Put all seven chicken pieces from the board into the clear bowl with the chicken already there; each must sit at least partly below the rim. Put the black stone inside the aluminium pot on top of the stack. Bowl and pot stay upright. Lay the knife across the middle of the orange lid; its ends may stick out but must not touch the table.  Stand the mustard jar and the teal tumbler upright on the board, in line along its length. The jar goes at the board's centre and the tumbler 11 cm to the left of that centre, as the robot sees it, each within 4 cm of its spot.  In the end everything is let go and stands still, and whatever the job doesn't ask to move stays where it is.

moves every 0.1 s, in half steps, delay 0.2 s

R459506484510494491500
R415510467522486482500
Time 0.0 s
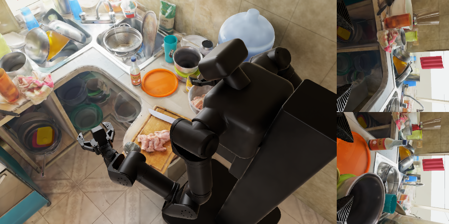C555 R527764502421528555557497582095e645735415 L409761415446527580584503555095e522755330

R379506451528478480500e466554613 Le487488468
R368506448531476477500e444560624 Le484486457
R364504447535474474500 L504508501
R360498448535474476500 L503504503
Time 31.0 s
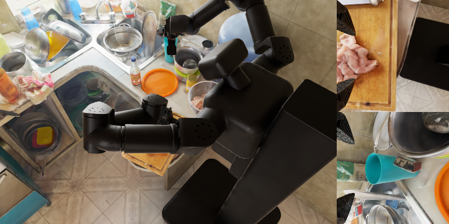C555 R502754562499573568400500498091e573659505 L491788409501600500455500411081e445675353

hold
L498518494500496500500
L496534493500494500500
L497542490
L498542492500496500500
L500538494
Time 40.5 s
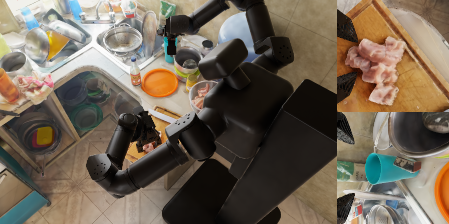C555 R502754562499573568400500498091e573659505 L477801402499600502591500541059e455713330

L500498500500500500464
L500500500500500500473
L500500500500500500486
L500500500500500500487
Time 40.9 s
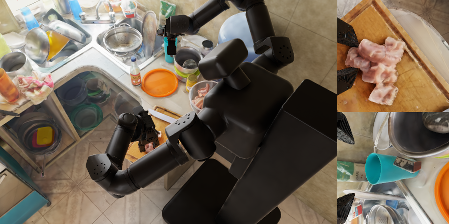C555 R502754562499573568400500498091e573659505 L476800402499600502591500541038e455713330

L500500500500500500487
L500476500
L500450500
L514422515504502499490
L526404528506504498490
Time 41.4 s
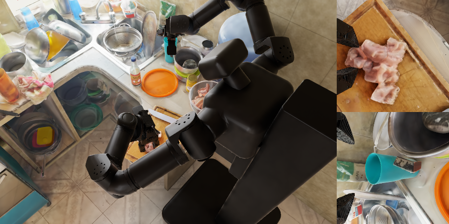C555 R502754562499573568400500498091e573659505 L477798401500600501591500541037e454712330

L561424552509508496490
L591452571513512493490
L613466576511516489490e486510578
L614470571511516489490e486504588
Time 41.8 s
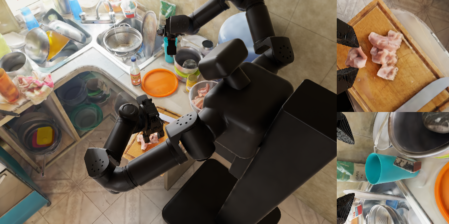C555 R502754562499573568400500498091e573659505 L486783408502600504592496538036e452710334

L607472569512516491490
L611476568512516491490
L614484569514516490490
L616488571515518488490e513506596
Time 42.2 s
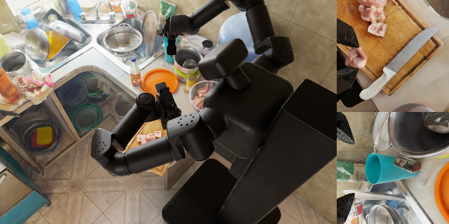C555 R502754562499573568400500498091e573659505 L508777423511599512595486529036e451713351

L615494569517518487490e514500593
L604496572518518491490
L610502570520520489490
L612508572522520488490
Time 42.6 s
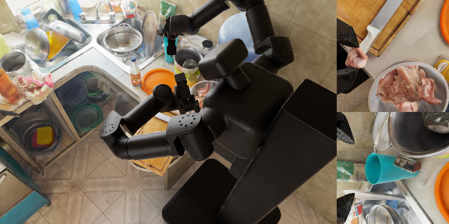C555 R502754562499573568400500498091e573659505 L531775438521595522596476515036e455717370

L610514564519520487490
L606516563517518487490e551526561
L580534551516516490490
L562550539516516492490
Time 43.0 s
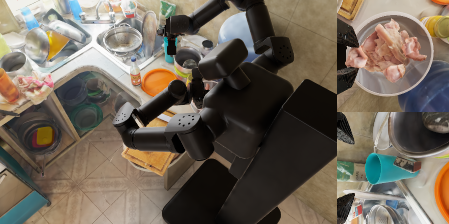C555 R502754562499573568400500498091e573659505 L553777453533589533594466497036e464723383

L537552521511510493490
L525542510505506495490
L512524505
L506508500
